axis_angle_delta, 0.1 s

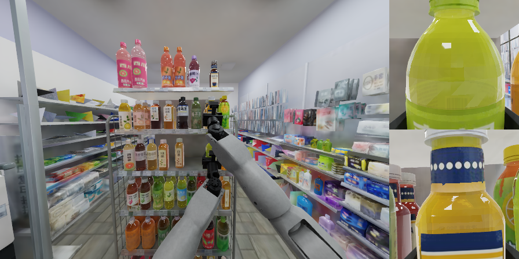R 791 -41 97, 88 -3 47, -3 -100 -1, 57. L 782 -41 -143, 88 -6 47, -6 -100 -2, 63. Base. Camera 129 58 61, 100 0 -9, 0 -100 -1

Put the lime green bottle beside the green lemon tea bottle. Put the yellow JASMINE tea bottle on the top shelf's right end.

right position: -1.2 -0.1 0.0; rotation: -0.04 -1.00 -0.03 6.6; gripper: 1.6
left position: -1.1 0.0 0.0; rotation: 0.04 -1.00 0.00 5.6; gripper: 2.3
base: 0.0 0.0 0.0
